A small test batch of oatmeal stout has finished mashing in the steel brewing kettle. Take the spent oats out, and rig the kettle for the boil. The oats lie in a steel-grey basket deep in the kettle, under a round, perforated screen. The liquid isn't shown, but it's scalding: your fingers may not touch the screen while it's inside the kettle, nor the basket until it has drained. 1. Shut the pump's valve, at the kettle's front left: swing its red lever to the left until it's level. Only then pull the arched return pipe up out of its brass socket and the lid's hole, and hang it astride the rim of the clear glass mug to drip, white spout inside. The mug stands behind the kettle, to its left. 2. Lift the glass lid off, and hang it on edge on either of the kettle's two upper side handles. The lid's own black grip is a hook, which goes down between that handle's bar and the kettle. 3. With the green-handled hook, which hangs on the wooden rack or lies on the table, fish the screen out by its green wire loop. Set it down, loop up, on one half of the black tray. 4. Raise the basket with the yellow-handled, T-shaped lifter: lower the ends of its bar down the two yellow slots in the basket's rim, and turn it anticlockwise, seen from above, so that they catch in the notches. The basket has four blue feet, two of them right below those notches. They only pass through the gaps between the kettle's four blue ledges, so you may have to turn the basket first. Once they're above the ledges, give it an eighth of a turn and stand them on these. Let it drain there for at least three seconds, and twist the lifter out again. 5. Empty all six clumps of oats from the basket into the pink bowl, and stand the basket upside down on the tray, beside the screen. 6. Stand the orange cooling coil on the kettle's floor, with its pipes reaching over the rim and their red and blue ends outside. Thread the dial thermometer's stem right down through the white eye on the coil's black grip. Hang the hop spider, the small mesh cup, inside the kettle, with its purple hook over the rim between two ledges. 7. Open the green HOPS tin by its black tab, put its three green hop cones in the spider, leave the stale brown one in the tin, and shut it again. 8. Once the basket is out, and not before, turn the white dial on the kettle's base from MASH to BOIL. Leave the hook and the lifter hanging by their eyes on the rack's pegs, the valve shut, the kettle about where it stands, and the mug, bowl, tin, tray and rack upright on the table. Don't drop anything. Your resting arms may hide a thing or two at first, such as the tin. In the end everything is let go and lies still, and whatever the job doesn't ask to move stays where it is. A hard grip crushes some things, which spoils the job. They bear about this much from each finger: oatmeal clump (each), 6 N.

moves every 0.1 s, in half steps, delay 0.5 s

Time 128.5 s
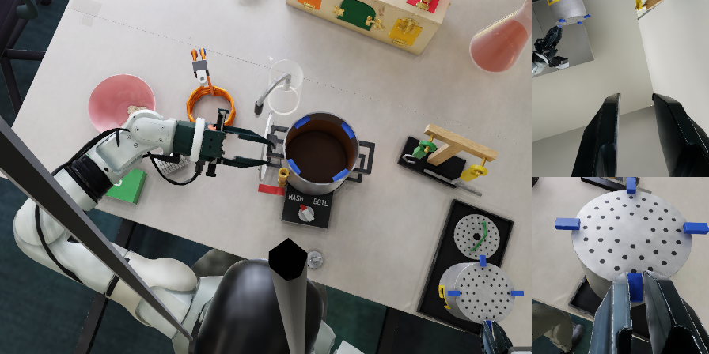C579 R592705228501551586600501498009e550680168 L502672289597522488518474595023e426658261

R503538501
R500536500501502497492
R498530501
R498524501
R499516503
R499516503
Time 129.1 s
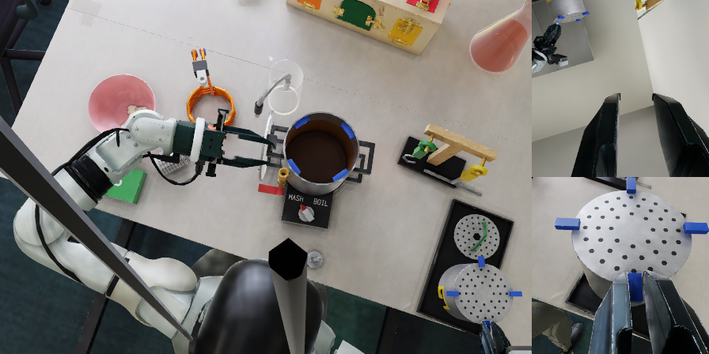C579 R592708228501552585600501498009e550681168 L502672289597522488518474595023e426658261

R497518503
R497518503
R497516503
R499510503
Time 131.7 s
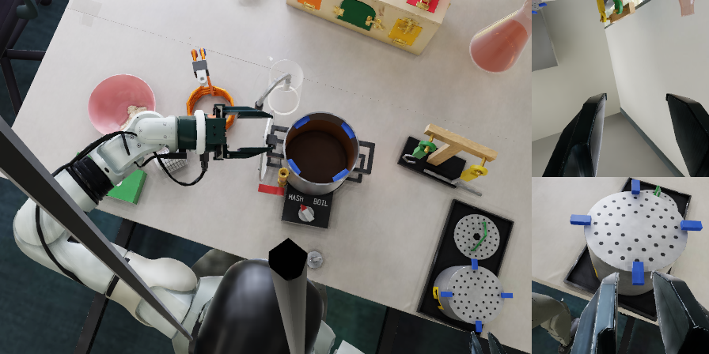C579 R592713222501552585600501499021e548683168 L502674299597523511492484598043e426658262

L459530558473436507500
L456532555471434508500
L444532553471432510500
L440534548470432510500
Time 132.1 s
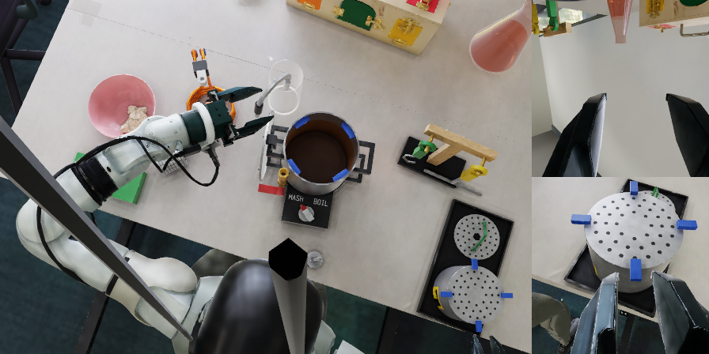C579 R592712222501552586600501498021e547683168 L499679313585530543455499589043e426660263

L433538543469432513500
L435536535469432513500
L434538529467434515500
L436538524467438515500
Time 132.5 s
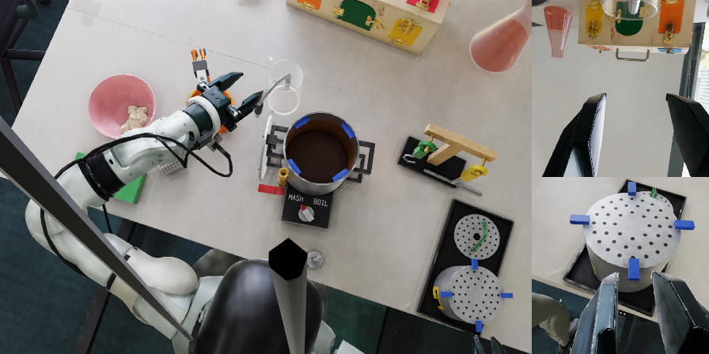C579 R592712221502552586600500498021e547683168 L493684323562541567424509564043e428663266

L440544516467440515500
L444548510467440515500
L459538506477454512500
L474524504484468509500
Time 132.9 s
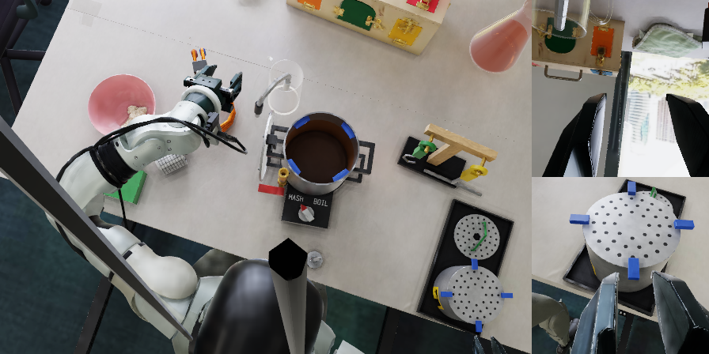C579 R592712221502552586600500498021e547683168 L482690330528557577404511526043e432667272

L486508503493484505500
hold
L503494501
L507492501
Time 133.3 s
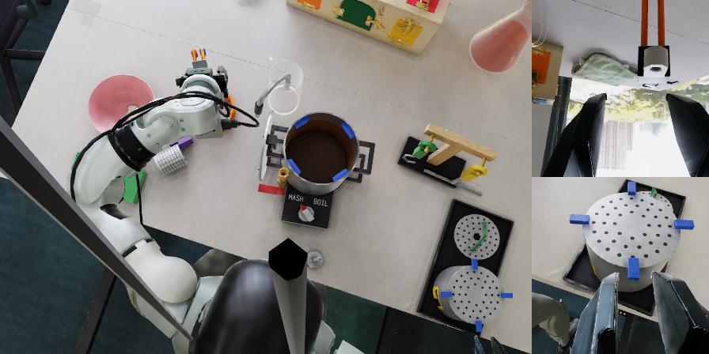C579 R592712221502552586600500498021e547683168 L473697333496573568401504490043e438670277

L509492501
L507492501
L505496502
L503498501
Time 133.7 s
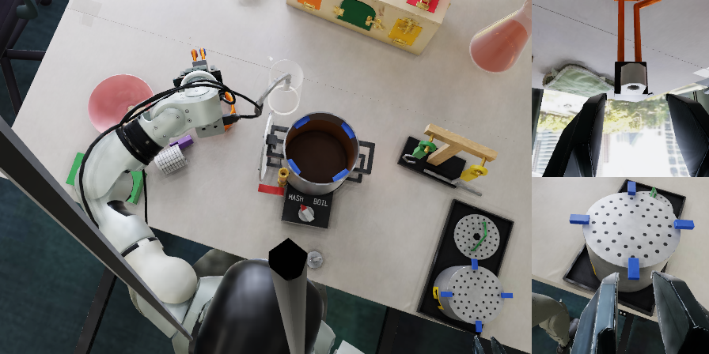C579 R592712221502552586600500498021e547683168 L469700334486576563402500478043e440671279

hold
hold
hold
L497510508
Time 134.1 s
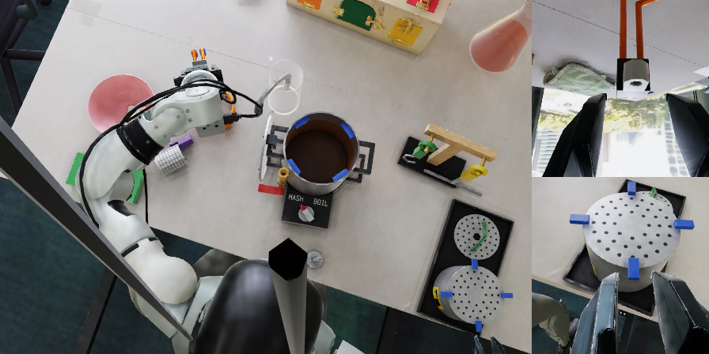C579 R592712221502552586600500498021e547683168 L470700334486576563402501478043e440671279

L495518515
L494524518
L495524515
L495522513
L496520510
L494518511499500503500
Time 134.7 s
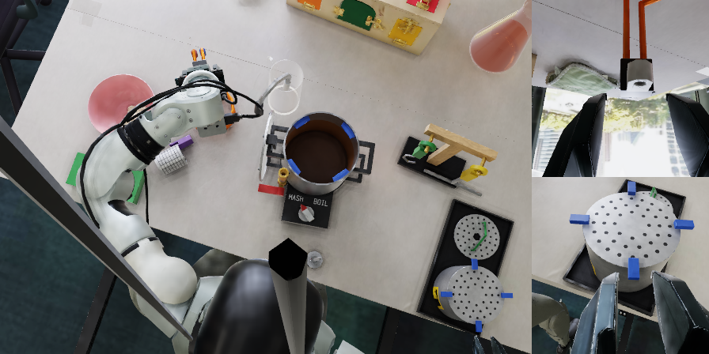C579 R592712221502552586600500498021e547683168 L470700334487576564402501479043e441671279

L496518510e503494501
L496516510e503494501
L496510506
L496508502
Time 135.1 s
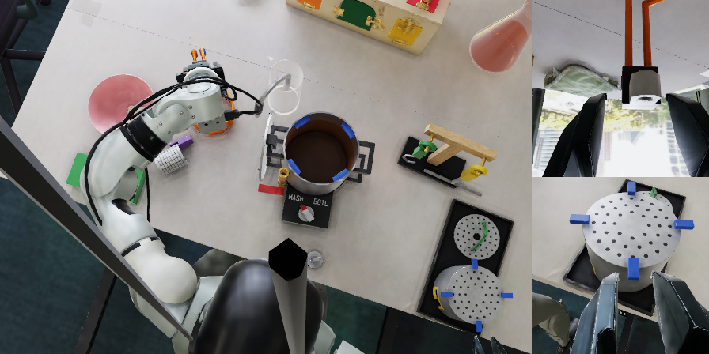C579 R592712221502552586600500498021e547683168 L470703337487576564402501479043e441672279

L500504500500500500460
L500502500500500500460
L498502501500500500470
L498502501500500500475
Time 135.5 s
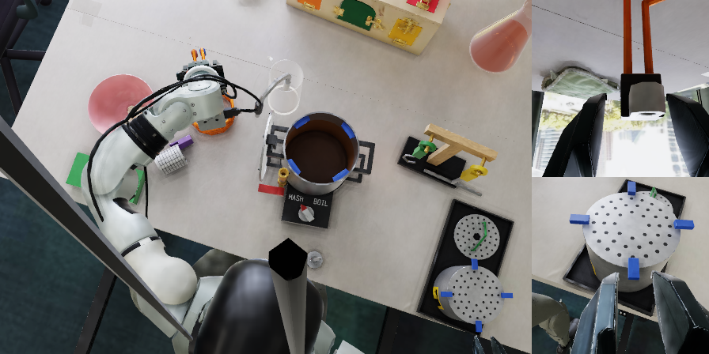C579 R592712221502552586600500498021e547683168 L469706339486576564402500479043e442672280

L498502501500500500474
L500502500500500500475
hold
hold
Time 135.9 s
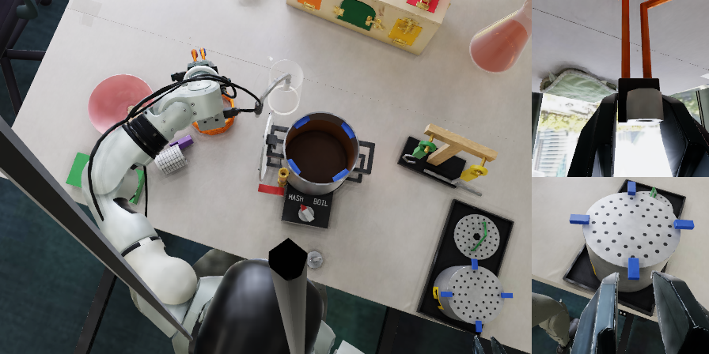C579 R592712221502552586600500498021e547683168 L469706339486576564402500479026e442672280

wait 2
L498486501
L500472500
L502446499
L503426501501502497490
L512414502500512496490
L520414501499522498490
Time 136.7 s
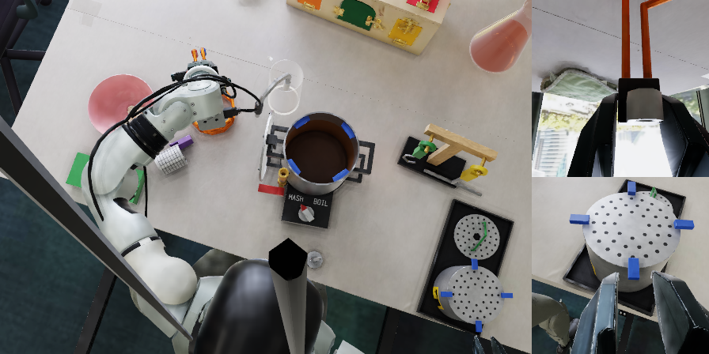C579 R592712221502552586600500498021e547683168 L469706339487576564402500480026e442672280

L531404496499534498490
L537396491499540498490
L553398481499546498490
L561406475499548498490
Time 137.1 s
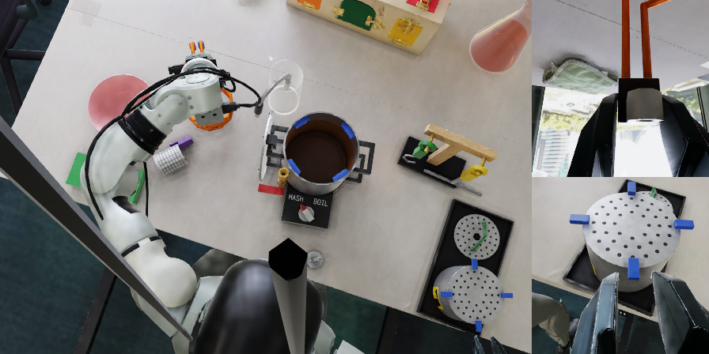C579 R592712221502552586600500498021e547683168 L469698339487575564402499481026e443668280

L573424468498550501490
L583440464498548501490
L599460457496548502490e544456497
L610468453497548499490e550460495
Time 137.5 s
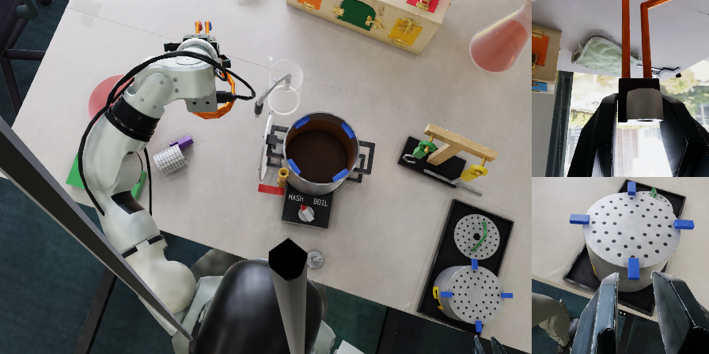C579 R592712221502552586600500498021e547683168 L474680339499575567400499500026e447660281

L619480447498548501490
L622490444498548501490
L622494435500548500490
L617496433500546500490
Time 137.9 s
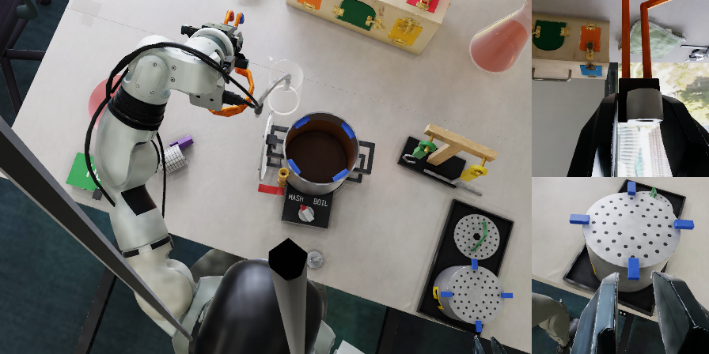C579 R592712221502552586600500498021e547683168 L487666334518574565404499528026e454651282

L606502433502544499490
L599508431502542499490
L578512442502534499490
L569516446500530500490
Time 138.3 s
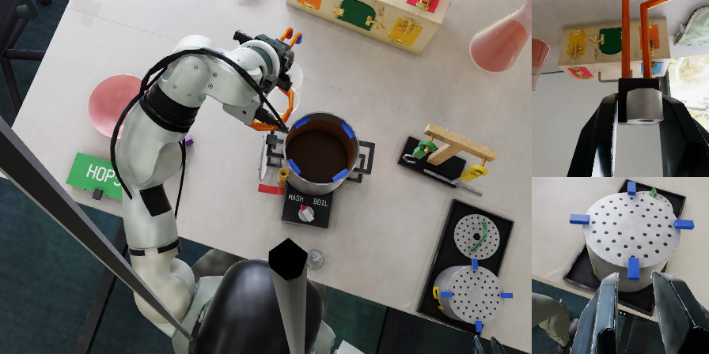C579 R592712221502552586600500498021e547683168 L511664323538576553418500558026e465647282

L547510461502522499490
L532504472502516499490
L515498485502508499490e498490496
L511496489e496488495
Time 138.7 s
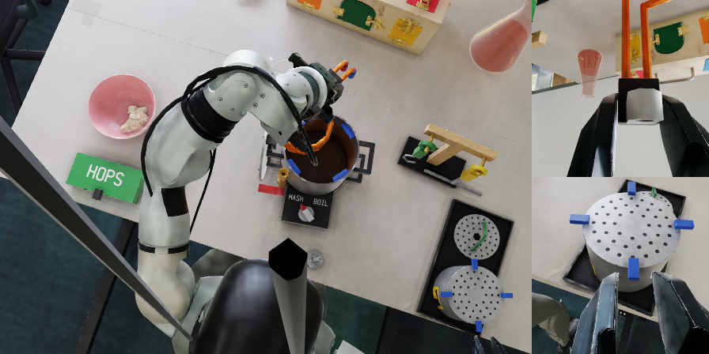C579 R592712221502552586600500498021e547683168 L526666314548576544433500574026e472647282

L503494497
L504494494
L504490494
L503490497
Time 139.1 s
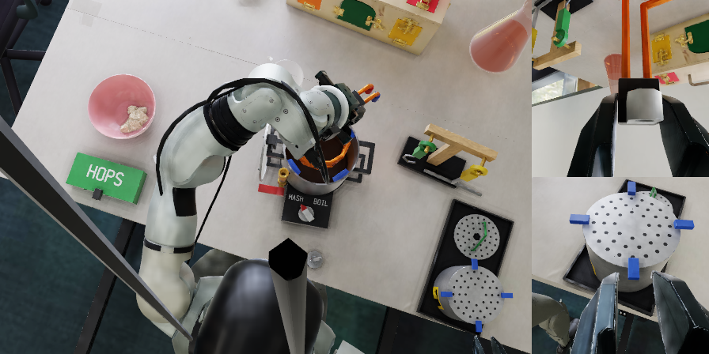C579 R592712221502552586600500498021e547683168 L533669308552577537442500582026e476649282

L503492497
L501496497
hold
hold
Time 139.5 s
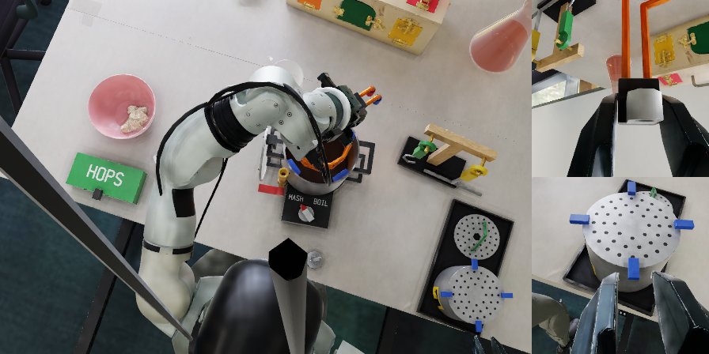C579 R592712221502552586600500498021e547683168 L534670307552577537443500582026e475648281

hold
hold
L501530502
L501560502498502501490
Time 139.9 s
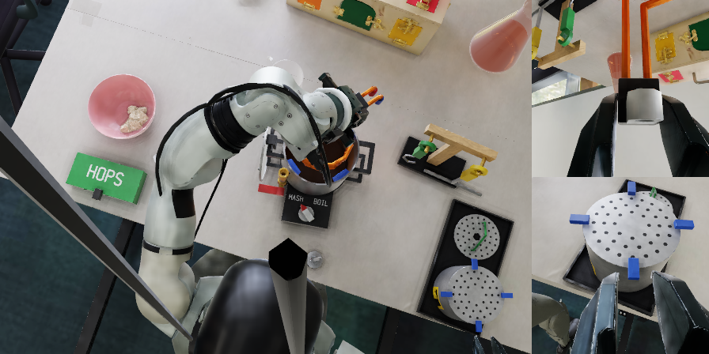C579 R592712221502552586600500498021e547683168 L534669307553576537443500582026e475647281

L501580502
L504576500
L504548500
L506546500
L503546503
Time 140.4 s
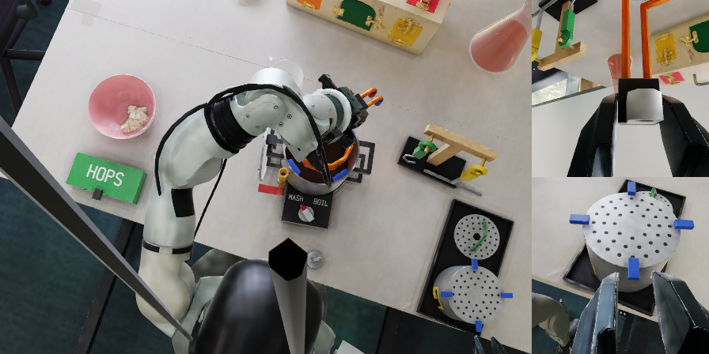C579 R592712221502552586600500498021e547683168 L534672307553577536443500582026e475649282

L503552501
L503526501
L504520500
L503520503
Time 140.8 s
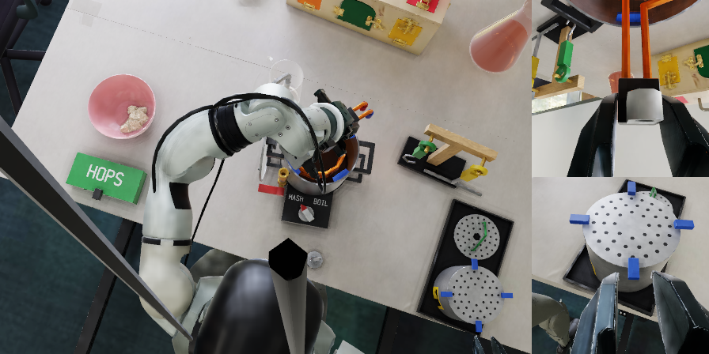C579 R592712221502552586600500498021e547683168 L534685307552578535444500583026e472658285

L502526504
L503520501
L504514498
L504512498
